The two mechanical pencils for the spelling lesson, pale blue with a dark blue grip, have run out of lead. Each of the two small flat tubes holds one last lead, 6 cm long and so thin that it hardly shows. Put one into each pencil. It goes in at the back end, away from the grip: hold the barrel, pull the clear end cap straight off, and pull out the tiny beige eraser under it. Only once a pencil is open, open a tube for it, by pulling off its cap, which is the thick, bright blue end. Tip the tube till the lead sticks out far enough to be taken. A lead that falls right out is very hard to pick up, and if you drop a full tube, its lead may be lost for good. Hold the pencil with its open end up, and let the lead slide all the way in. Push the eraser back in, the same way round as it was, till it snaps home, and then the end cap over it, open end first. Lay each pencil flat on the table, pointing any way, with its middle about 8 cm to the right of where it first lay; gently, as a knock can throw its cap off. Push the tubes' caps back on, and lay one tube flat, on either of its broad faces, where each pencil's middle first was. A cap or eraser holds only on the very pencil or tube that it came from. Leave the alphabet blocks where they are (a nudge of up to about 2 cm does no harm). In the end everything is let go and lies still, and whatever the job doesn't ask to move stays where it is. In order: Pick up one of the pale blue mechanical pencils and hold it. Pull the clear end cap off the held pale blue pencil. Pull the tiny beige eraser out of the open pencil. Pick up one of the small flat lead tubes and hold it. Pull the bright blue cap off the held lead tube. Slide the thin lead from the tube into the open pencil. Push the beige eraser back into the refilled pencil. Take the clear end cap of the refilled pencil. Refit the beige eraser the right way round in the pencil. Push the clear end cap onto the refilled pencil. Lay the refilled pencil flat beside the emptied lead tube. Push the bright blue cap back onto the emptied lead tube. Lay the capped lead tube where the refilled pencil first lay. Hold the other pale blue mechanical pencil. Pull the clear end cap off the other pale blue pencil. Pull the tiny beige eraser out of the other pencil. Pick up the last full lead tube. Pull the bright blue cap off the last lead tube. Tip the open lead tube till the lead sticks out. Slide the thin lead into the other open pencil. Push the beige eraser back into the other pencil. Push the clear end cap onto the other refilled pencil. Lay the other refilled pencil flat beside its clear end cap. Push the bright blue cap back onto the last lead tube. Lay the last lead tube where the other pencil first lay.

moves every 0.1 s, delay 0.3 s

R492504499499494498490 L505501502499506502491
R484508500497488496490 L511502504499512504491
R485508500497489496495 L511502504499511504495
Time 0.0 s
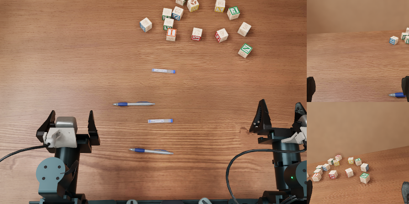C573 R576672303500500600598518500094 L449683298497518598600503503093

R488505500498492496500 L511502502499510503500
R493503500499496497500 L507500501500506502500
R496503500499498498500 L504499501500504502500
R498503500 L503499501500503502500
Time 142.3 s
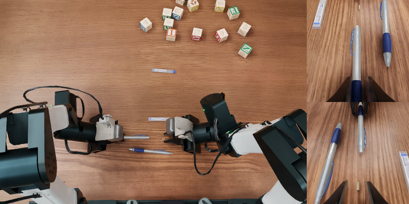C573 R509722289417556498499503600021 L478723289579561501502498400018

R497503503500502500500
R498507501
R499512498497502498500
R501515495496502497500
R502515494495501497500
R501512494496500498500
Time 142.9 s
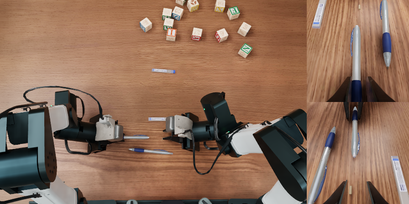C573 R508721291416554501501499600021 L478723289579561501502498400018

R500510494496500498500
R500510494496500498500
R500510494496500498500
R500509494497499498500
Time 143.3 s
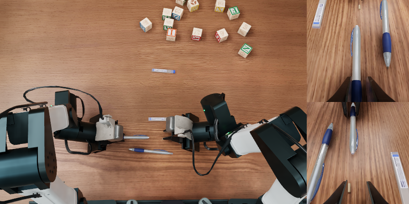C573 R508723292417555502502499600021 L478723289579561501502498400018

R499507495497499499500
R499504496
R499502497
hold
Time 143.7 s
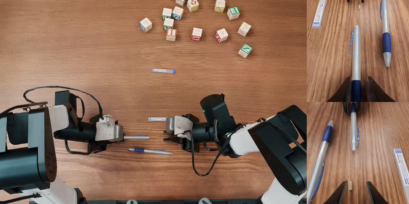C573 R508724291417556502503501600021 L478723289579561501502498400018

hold
R499498499
R499497498
R499498497
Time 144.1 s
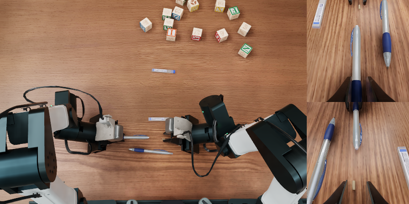C573 R508725290417556501503503600021 L478723289579561501502498400018

R498498496
R499499497
R500500499
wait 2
R500500500501500500495 L500500500500500499495
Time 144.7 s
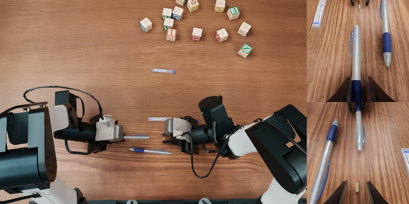C573 R508725289417556500502503600021 L478723289579561501502498400018

R500500500501500500495 L500500500500500499495
R500500500500500499494 L501499500500500499494
R500500500500501499494 L501498501500500499495
R500500501500501500494 L501498501500499500495
R500500501500500500495 L500499501500499500495
